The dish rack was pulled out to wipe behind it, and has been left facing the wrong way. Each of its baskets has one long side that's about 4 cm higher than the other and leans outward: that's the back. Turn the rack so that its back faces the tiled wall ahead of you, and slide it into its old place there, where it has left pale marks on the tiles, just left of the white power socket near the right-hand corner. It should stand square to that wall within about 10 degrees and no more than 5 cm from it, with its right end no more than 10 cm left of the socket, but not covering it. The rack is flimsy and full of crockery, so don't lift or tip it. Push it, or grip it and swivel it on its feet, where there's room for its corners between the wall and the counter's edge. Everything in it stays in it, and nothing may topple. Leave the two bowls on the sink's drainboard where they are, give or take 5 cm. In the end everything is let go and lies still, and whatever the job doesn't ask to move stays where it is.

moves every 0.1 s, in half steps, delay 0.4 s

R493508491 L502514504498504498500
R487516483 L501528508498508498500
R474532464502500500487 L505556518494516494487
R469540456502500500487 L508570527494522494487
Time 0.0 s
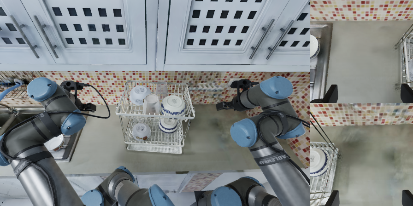C547 R598641369498588547600501503087 L413643364497588547600501504088

R454558441504500500474 L515592543491530489473
R446566434502500500486 L518602555491536489485
R437576427504500500473 L523608572487538485472
R437576429504500498485 L527604580489540487485
R440572440504500498477 L531588580489536487476
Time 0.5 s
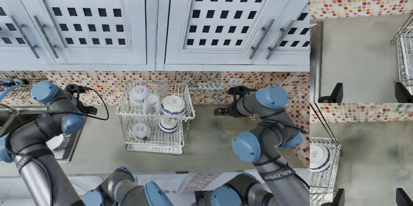C547 R592648362498587548600501503074 L414655368507590544600497491074

R445564450504500500489 L529572574491532489489
R451556460502500500482 L525556568491526491481
R452552463502500500491 L524552564493526491491
R452550467502500500483 L526546564495526492482
R450552466504500500491 L530546566493526491491
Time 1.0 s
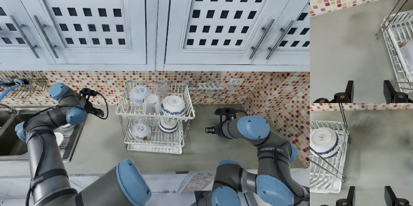C547 R578664347499586551600500503036 L420676385527591530592485464036

R438562468504500500478 L537552579491528489478
R430572465504500500487 L544558591489534489486
R418584466502502500483 L553564604489538487482
R408586470504500500495 L559564608489542487495
R403582483504502498495 L563564605487540485495
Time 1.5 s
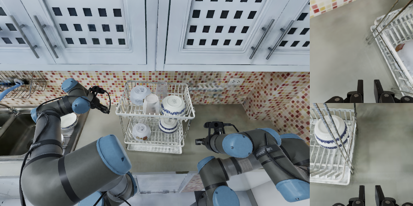C547 R567676339498585553600500503017 L426687400538591518582476448018

R402576493 L563560601487540485500
R415560506 L560554582489534487500
R427550511502500500500 L553548568493530489500
R447532512 L541536543494520494500
R459524511 L532528532496514496500
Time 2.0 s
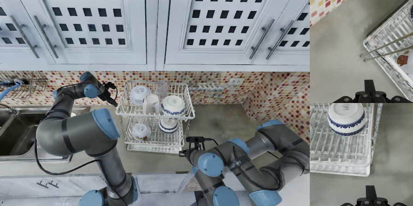C547 R546695333499584555600500502000 L439701423550587496559463429000

R479510507 L517514515496506498500
R492504503 L508506507
hold
hold
hold
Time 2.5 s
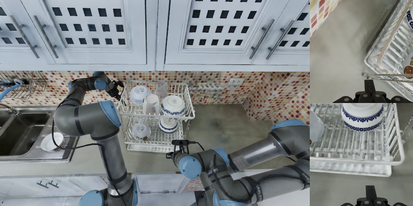C547 R534702335499583555600501502000 L448709434553584484545457422000

R502506506 L512510501
R503510510 L524516504
R505518518 L546528503500502500500
R502522522 L558534504
R504526526 L568538501
R504526524 L568536501500502498500
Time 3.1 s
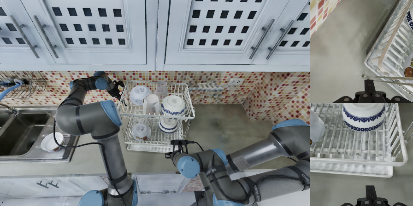C547 R534703336499583555600501502000 L450710434553583484545456422000

R506524522502500498500 L564532496
R504522522 L560530496
R507518519 L550522495
R507514517 L542516497
R507510511 L530510496
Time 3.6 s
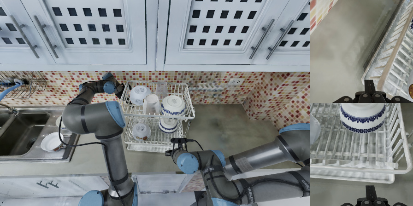C547 R535708341499583555600500502000 L464717435553583483543456421000

R507508509 L524510496
R509504509500496500500 L509506493
R513502511500494500500 L497504490
R519500513500492500500 L485500485
R521500515500492500500 L479496483500498500500
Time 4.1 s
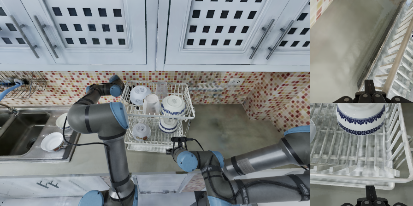C547 R537711345499583556600500502000 L473721434553583483543456421000

R527500520500488500500 L475496478500496500500
R530500526500486500500 L472498472498492500500
R538500535502484500500 L466498466498488500500
R541500543502482502500 L463498461496484500500
R541500547502480502500 L465498457496482500500
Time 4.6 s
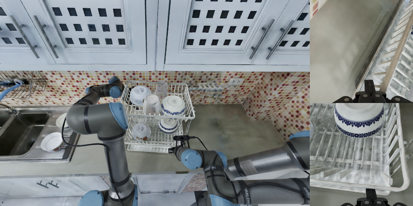C547 R540711348496583556600500508000 L470721431554583483544456422000

R541500551502480500500 L469498460496482502500
R538500553502480500500 L473496458496482502500
R538500555502480500500 L473496458496482502500
R536500559502478500500 L475498452496482502500
R536502563504478500500 L477498450494482500500
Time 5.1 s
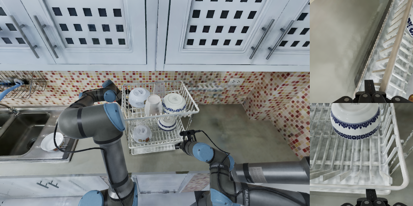C547 R549711357487582556598500522000 L463722422555582488553454429000

R531498570504476502500 L482498447494482500500
R531498572504476502500 L484498445494482500500
R527496576502476502500 L488498443498484500500
R525498576502476500500 L490498443498484498500
R519496577502476502500 L494496441500486498500
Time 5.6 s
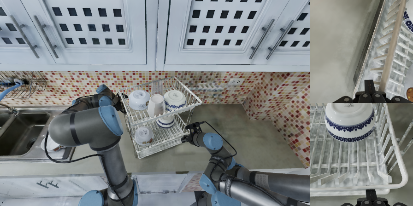C547 R557711370477581555592500538000 L457721412556582492562451439000

R515498579504476502500 L498496442500488498500
R511496579504476502500 L504496442502492498500
R508498581504476502500 L506498442504492496500
R504496580502476502500 L510498441506494496500
R500500580502476502500 L514498441506496496500
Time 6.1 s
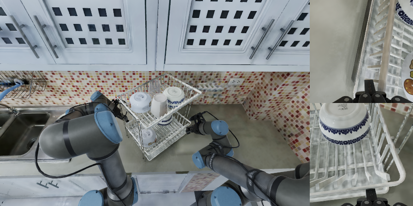C547 R563711387467580550584500555000 L455721399558582498569450447000

R496498580502474502500 L518498445506498496500
R492500580504474502500 L518498447508496497500
R488498579502474502500 L522498447510496497500
R485498577502476502500 L524498446510498497500
R481498577502476504500 L530498448510500497500
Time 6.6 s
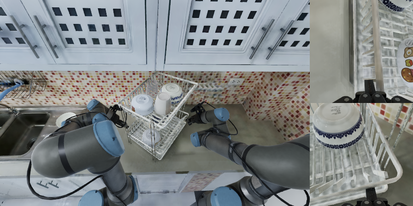C547 R564711405457579544572500570000 L458721386560580503569450448000

R477498577502476504500 L532498450510500499500
R475500570502476502500 L535498454510498499500
R473498564502478502500 L535500458508498499500
R476500550502482502500 L530500466508498499500
R477498545502484502500 L528500472506498498500
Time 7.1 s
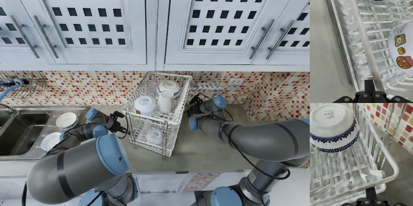C547 R561711422447577536557500582000 L463721375561578510569453445000

R482500531500488502500 L521498479
R484500527500490502500 L519498483504498498500
R491500513 L511498493
R495498508 L506500496
hold
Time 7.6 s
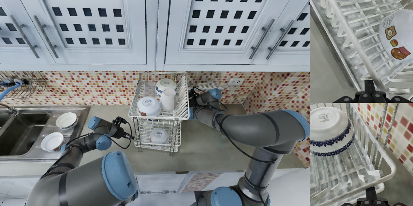C547 R556711434442576529545500589000 L470721367562577516570455444000

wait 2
R514498497 L506500494
R530496494502502502500 L515500489
R563496488502506502500 L525500480
R579494485502510502500 L534498474502498500500
R608488475502512502500 L544498467504498500500
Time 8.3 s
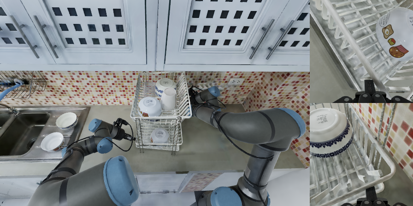C547 R555711436441576528543500590000 L471721366562577517570456444000

R621486466502512502500 L553498466506496500500
R636482453504514502500 L563500460506496500500
R634482449504514502500 L571500457506496498500
R634480441504516504500 L579500455506496498500
R631478439502514504500 L583500458506496498500
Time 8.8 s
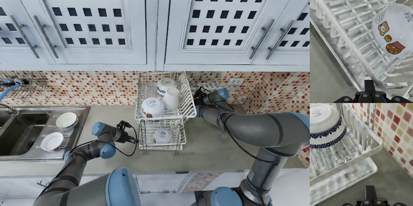C547 R574709431442574533549500587000 L479721360562576519571457444000

R629476431502516504500 L589500460506496500500
R627474429502514502500 L589500462506496500500
R624474422504516502500 L591500466506496500500
R622474420504514502500 L590500470506496500500
R618474416504516502500 L592502474506496500500
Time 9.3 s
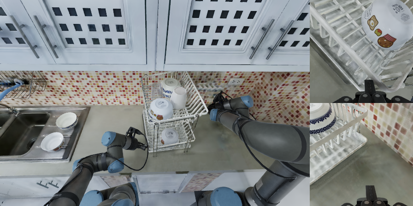C547 R604705419444572541558499581000 L497721351561575525572460444000

R618472416502514504500 L592502476506496500500
R614472412502514504500 L593500482506496500500
R614470412504514504500 L595498487506496500500
R613470410504516502500 L595500493506494500500
R613470410504516502500 L595500495506494500500
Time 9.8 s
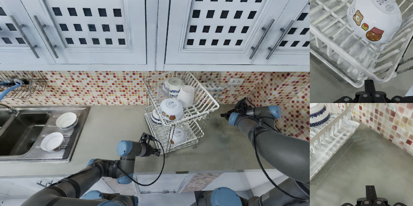C547 R631699401448570549568499574000 L517721345560574531574463444000

R609470407502514502500 L594500499506494500500
R607470405504514502500 L596498501506496500500
R605470405504514502500 L596498507508496503500
R603472407504514502500 L595498511508496503500
R590474420502512502500 L593500514508496503500
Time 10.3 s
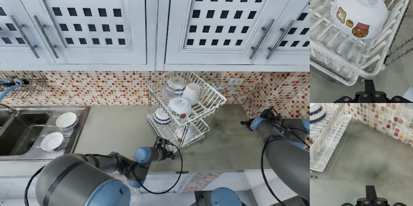C547 R656693381452567556576500565000 L539721342558572537577466446000

R575482431502510502500 L593500516506494500500
R556488450502508502500 L593500520506494502500
R543492459502506502500 L593500522506494502500
R521496479 L588500528506496502500
R509498491 L584502530506496502500
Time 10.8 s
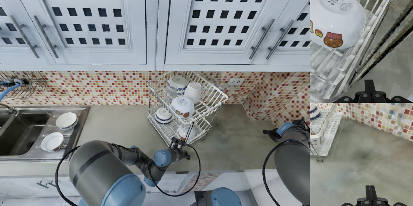C547 R678686361456565562582500557000 L560721344556571542579470446000

L574502529506496502500
L566502529506496502500
L552500526
L500500500500500500500
L500500500
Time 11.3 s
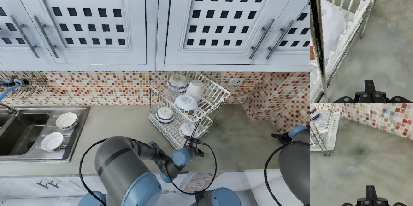C547 R683685356458564564583500555000 L580721350553570548581473448000

L453498489
L468500496
L492496497
hold
hold
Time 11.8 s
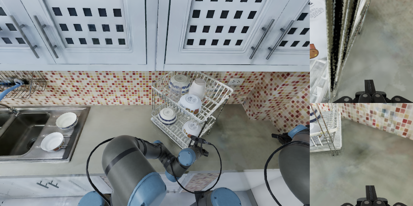C547 R683685356458564564583500555000 L580721350553570547581474448000

hold
L493496491
L483496483
L466496466500502502500
L453494457498502504500
L431494455498502506500
L415494460498502506500
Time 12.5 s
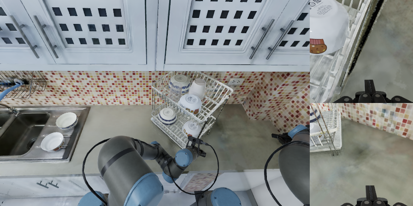C547 R683685356458564564583500555000 L578721348553570547581474448000

L404498493497502508500
L404496523498502506500
L416500560495502508500
L425502573498502506500
L438504586498502506500
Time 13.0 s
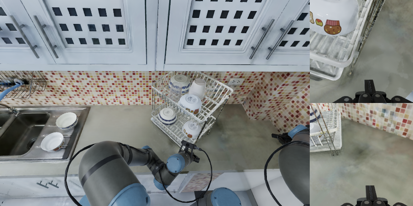C547 R683685356458564564583500555000 L560720341551573545581476447000

L442504588498502506500
L452504581496502506500
L459500573498502506500
L472500554
L479502543500502504500
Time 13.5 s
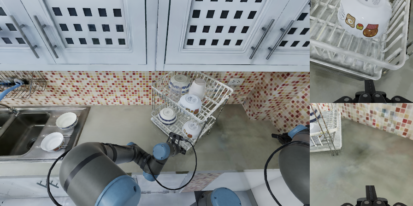C547 R683685356458564564583500555000 L545720357548577542582479446000

L491504521
L495502510
hold
hold
L506500498
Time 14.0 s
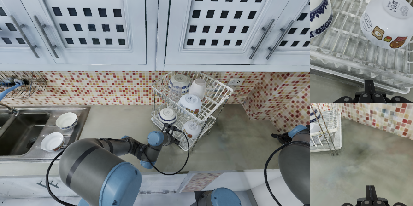C547 R683685356458564564583500555000 L539720368546579541581481445000

L514500499
L522500498
L524502498500498500500
L526502498
L526502500
L534500500502498500500
L542500499
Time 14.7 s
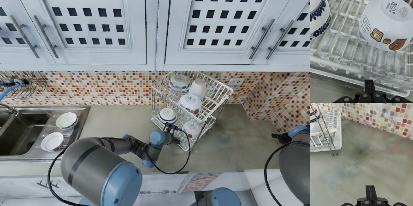C547 R683685356458564564583500555000 L543720367546579541581481445000

L556498500504496500500
L562498502504496500500
L570498505504494500500
L572498507504494500500
L572498509502494502500
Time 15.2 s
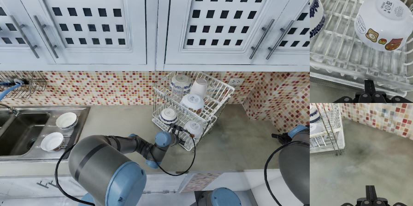C547 R683685356458564564583500555000 L551721366545578543582482447000

L571500511
L571500513502496502500
L571500515504496500500
L569500519504494500500
L569500521504496500500
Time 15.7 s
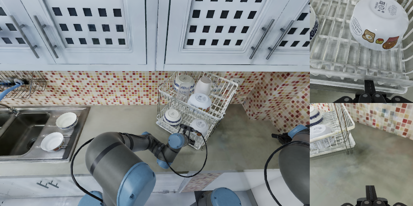C547 R683685356458564564583500555000 L566720367542578546585484450000

L568500525504494502500
L568500525504496502500
L566500527502494502500
L566500529502496500500
L564500532502494500500
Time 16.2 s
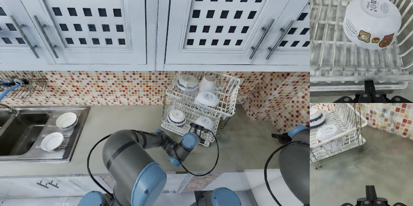C547 R683685356458564564583500555000 L582720371541577549586485452000

L564500534504494502500
L560500534504494502500
L558500534504496502500
L552502534
L548500533502496502500
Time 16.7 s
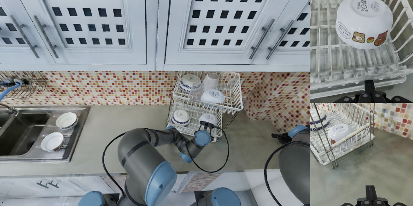C547 R683685356458564564583500555000 L597720377538576552588487455000

L542502531
L538500531502496502500
L532502528502496500500
L530502528
L525502522
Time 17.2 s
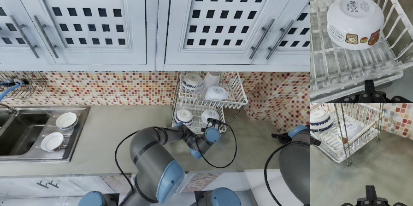C547 R683685356458564564583500555000 L609720384535576555590489457000

L519502519502498502500
L509502511
L504502506
hold
hold
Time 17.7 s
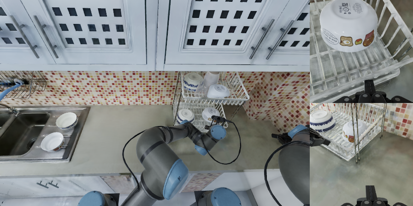C547 R683685356458564564583500555000 L616720389534575556590490459000

L493500489
L488498477
L473490452
L464482437
L441472420500498500526
L428464415500498498526
L411454418500496498540
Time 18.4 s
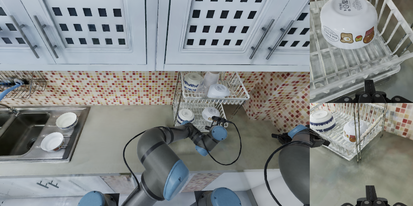C547 R683685356458564564583500555000 L614720386533575557591491459000

L405450427500498498537
L398446439500498500540
L396446445500498500536
L404452461500498500537
L416458470500498500523
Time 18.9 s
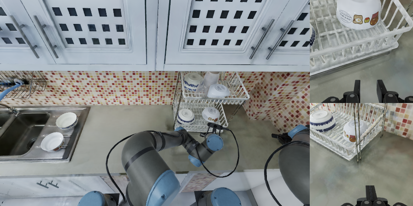C547 R683685356458564564583500555000 L597713368532575557592490461039

L439470484500498500512
L455478487
L478490494
L490494497
hold
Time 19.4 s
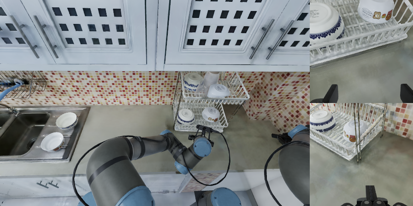C547 R683685356458564564583500555000 L577703359531576558592491462087

hold
R500500500500500500540
R500500500500500500540
R500500500500500500540
R500500500500500500540
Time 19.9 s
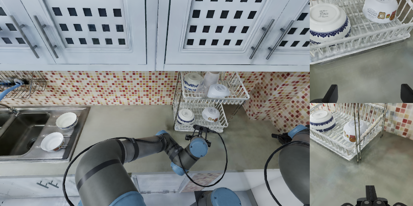C547 R683685356458564564583500555000 L574702359531576558592491463087

R500500500500500500540
R500500500500500500540
R500500500500500500532
R500500500500500500519
R500500500500500500506
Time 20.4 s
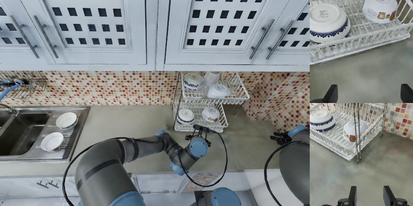C547 R683685356458564564583500555055 L574702359531576558592491463087

hold
hold
hold
hold
hold
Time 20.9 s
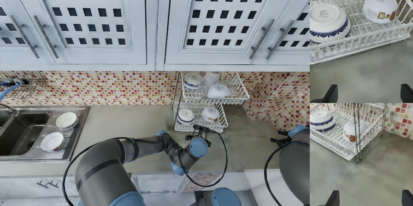C547 R683685356458564564583500555087 L574702359531576558592491463087

hold
hold
hold
hold
hold
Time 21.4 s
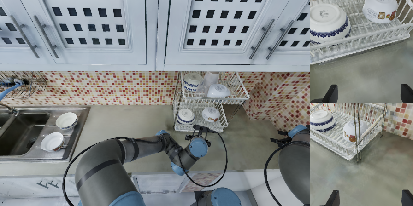C547 R683685356458564564583500555087 L574702359531576558592491463087

hold
hold
hold
hold
hold
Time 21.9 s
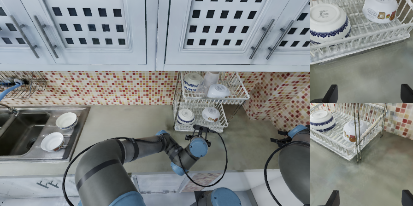C547 R683685356458564564583500555087 L574702359531576558592491463087

done
